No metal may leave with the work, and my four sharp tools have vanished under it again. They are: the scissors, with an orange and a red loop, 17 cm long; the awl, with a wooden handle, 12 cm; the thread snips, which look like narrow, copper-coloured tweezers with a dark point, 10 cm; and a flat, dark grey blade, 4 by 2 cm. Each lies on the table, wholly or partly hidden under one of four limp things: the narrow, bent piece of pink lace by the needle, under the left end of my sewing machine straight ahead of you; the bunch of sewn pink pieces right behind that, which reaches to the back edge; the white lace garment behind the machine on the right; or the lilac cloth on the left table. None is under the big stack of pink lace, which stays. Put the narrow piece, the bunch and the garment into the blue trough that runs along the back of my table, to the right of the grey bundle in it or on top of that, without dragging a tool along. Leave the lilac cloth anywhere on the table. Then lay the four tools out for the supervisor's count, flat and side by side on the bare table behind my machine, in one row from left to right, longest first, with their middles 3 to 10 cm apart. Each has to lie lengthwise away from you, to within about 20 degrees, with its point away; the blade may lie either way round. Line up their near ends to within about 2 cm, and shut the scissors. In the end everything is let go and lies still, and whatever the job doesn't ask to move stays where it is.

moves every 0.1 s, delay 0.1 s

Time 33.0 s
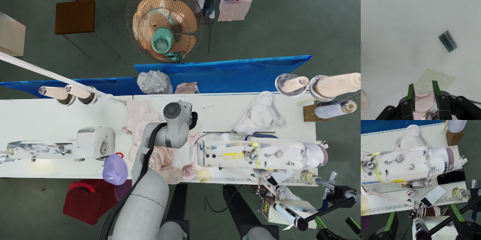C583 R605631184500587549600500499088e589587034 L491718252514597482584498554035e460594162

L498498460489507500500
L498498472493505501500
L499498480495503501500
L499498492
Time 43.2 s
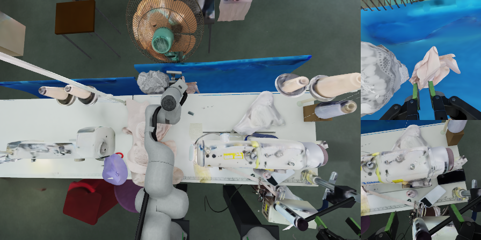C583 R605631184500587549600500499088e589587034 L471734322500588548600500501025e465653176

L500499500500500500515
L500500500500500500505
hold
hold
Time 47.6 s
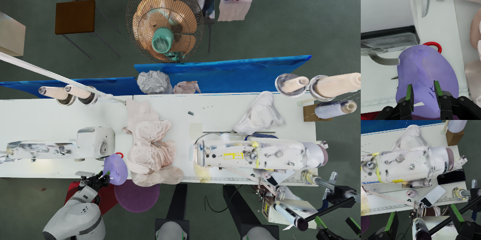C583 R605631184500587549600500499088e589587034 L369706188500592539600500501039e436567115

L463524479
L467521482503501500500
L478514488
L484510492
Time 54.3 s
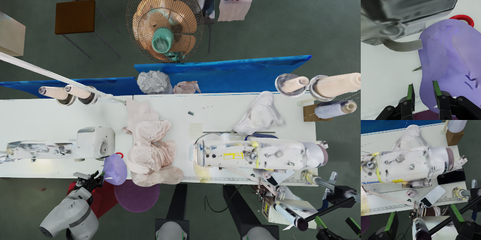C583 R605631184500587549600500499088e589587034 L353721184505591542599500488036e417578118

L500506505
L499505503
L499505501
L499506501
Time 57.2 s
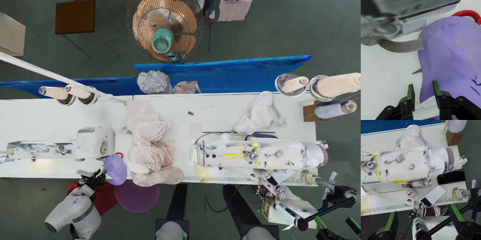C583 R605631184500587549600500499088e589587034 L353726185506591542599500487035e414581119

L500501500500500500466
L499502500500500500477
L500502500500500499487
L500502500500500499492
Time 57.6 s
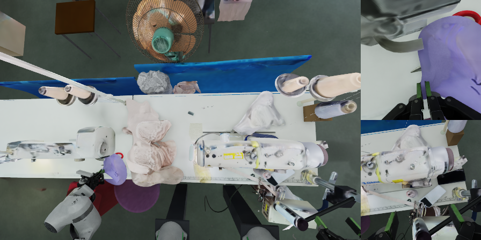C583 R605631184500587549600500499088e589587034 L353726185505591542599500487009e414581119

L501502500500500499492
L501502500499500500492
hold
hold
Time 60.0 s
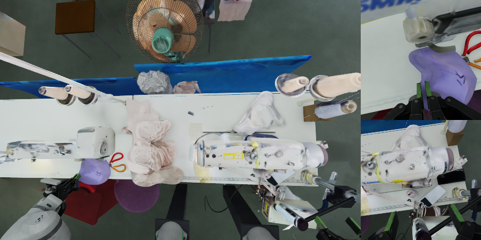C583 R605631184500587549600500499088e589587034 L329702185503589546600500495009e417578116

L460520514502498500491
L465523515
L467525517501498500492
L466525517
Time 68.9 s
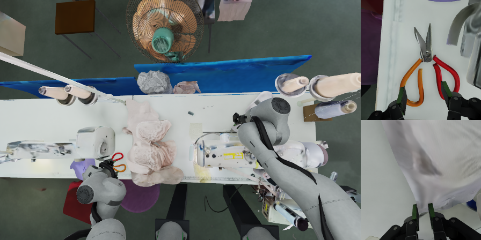C583 R560721256483597482574500432016e587598165 L377720193481598505472490595063e459577146

R502506498500500500489
R502505499500500500491
R501504499500500500491
R501504499500500500491
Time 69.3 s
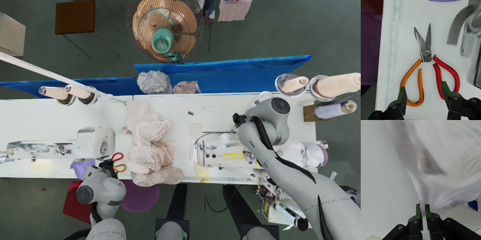C583 R560721256483597482574500432009e587598165 L377720193481598505472490595063e459577146

R501504499
R501504499
R501504499
R501504499
R501504499
R501504499
R501504499
R501504499
R501504499
R501503499
R501503499
R501504499
R499480505503499494491
R498457510506499489491
R494439513508499485491
R494442509507500486491
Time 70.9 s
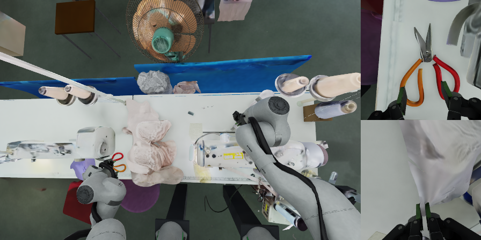C583 R559709260493599488574497433009e584593161 L377720193481598505472490595063e459577146

R497451512508500490491
R494450514508499493491
R491445514509499497491
R488446513510499499491
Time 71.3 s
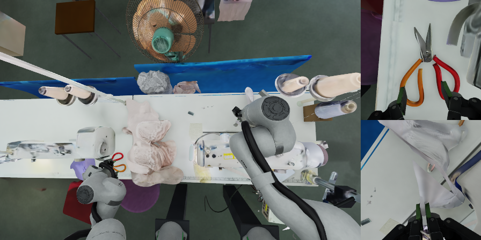C583 R555687265505600500574496433009e579584153 L377720193481598505472490595063e459577146

R487449513511499501491
R487449514511499501491
R486450517510499501491
R486451520511499500491
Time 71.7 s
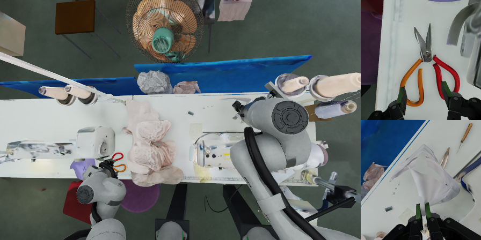C583 R549664271503599515575508435009e578578147 L377720193481598505472490595063e459577146

R487460533512501501491
R487467542514503502491
R491483554514505502491
R493494558514506502491
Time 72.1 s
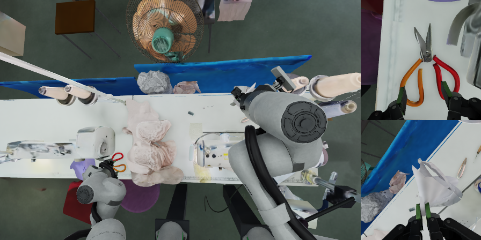C583 R543648284500594533573522436009e576580148 L377720193481598505472490595063e459577146

R493500560513506502491
R493499560513506502491
R495506558514507503491
R496514557515507503491
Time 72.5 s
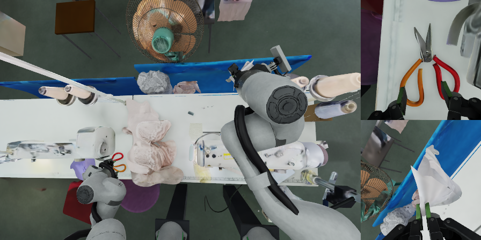C583 R540647308500586550566538435009e573594160 L377720193481598505472490595063e459577146

R502530542508508507491
R504537528500510511491
R507540512496509512491
R507540504497508511491
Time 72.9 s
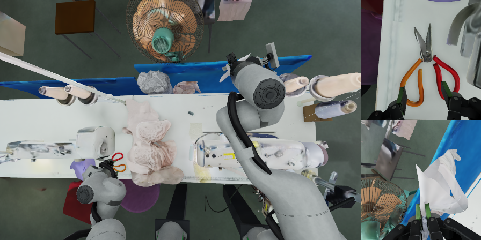C583 R540661323497582557552550430009e571612170 L377720193481598505472490595063e459577146

R506544498497507511491
R508544497497507510491
R509544498497507510491
R507545499497507510491
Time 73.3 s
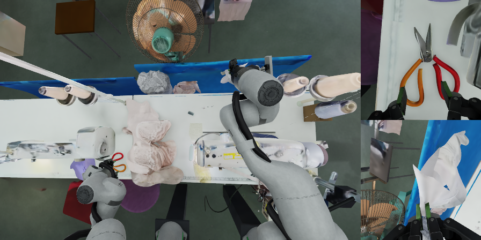C583 R543679322491585552536552422009e574618172 L377720193481598505472490595063e459577146

R506545499497507511491
R508544499497507511491
R507543499498507511491
R507544498497507510491
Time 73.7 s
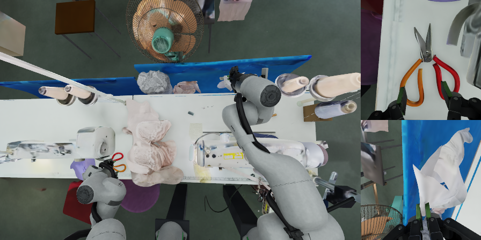C583 R546698321484586549519552416009e576625174 L377720193481598505472490595063e459577146

R507544498497507510491
R507544499497507511491
R507538501498507510491
R506533501498506508491
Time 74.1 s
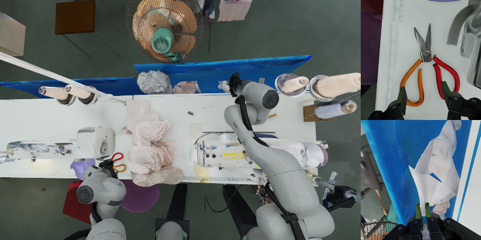C583 R549717320476585547502548413009e579634176 L377720193481598505472490595063e459577146

R502521501499504505491
R502514500499502504491
R502505501
R502501501
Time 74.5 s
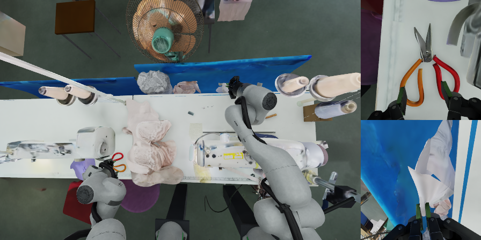C583 R550726320473585546494546412009e580643177 L377720193481598505472490595063e459577146

hold
hold
hold
hold
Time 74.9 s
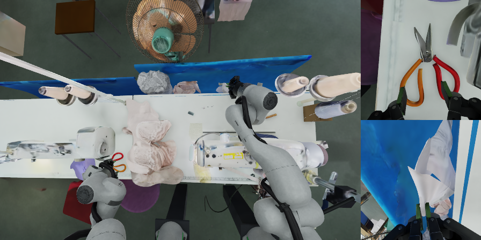C583 R550726320473584546494546412009e581643177 L377720193481598505472490595063e459577146

hold
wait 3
R500500501501500500536
R500500501501500500536
R500500500500500500535
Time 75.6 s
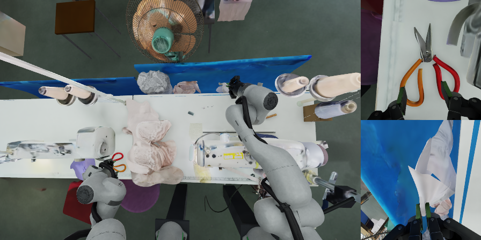C583 R551726320472584547494547412014e581643177 L377720193481598505472490595063e459577146

R500500499500500500526
R500499500500500500517
R500500500500500500508
hold
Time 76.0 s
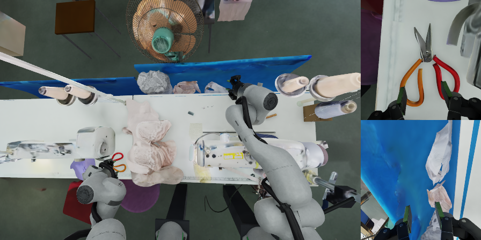C583 R551726320472584547494547412045e581643177 L377720193481598505472490595063e459577146

hold
hold
hold
hold
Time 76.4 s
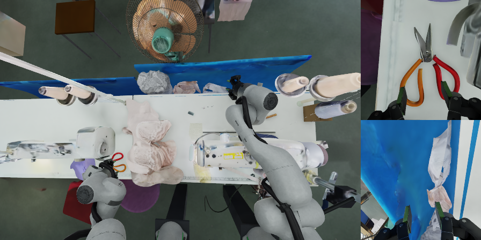C583 R551726320472584546494547412045e581641176 L377720193481598505472490595063e459577146

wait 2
R500477492
R499454485499500500500
R490458470495488493500
R482483461493475487500
R481506462493471484500
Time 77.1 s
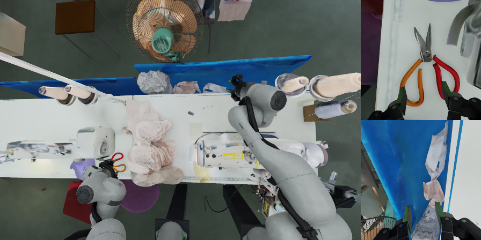C583 R548712312473588540509544410045e582622175 L377720193481598505472490595063e459577146

R485503463495472485500
R496494462495471486500
R505495462496470488500
R513503466498469491500
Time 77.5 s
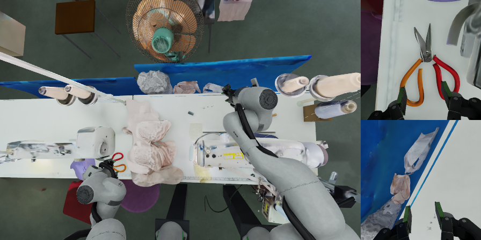C583 R543712297479595523555531423045e581613172 L377720193481598505472490595063e459577146

R514504468500468494500
R517502467500468495500
R521502466500468494500
R523503465500467493495
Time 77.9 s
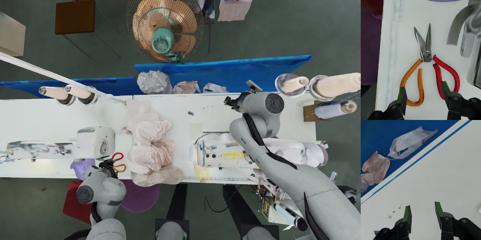C583 R550714284481597513588523458045e587605169 L377720193481598505472490595063e459577146

R522504465500468493495
R522504465500468494495
R523503467500468494500
R526503471500468494500
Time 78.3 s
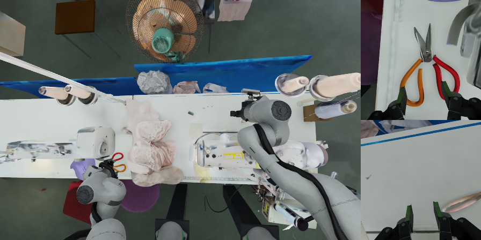C583 R560716271486599505599514505039e593597164 L377720193481598505472490595063e459577146

R527503475500468493500
R527503481500467494500
R528503485501467495500
R530503492502468497500
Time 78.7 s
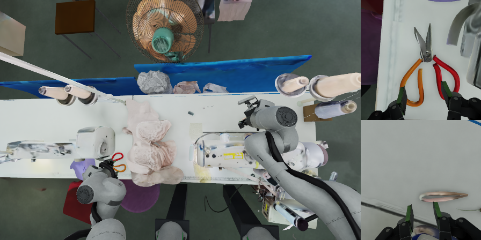C583 R571717263494600501586505552039e598593161 L377720193481598505472490595063e459577146

R531503495502468499500
R531503501502467499500
R532503505502467499500
R533503509502467499500
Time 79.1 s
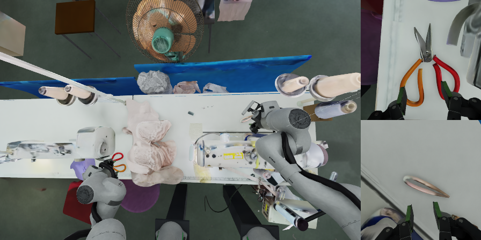C583 R584718262496600502551500586039e606593160 L377720193481598505472490595063e459577146

R534503510502467499500
R535503511502467499500
R533503510502467499500
R528502509501472499500
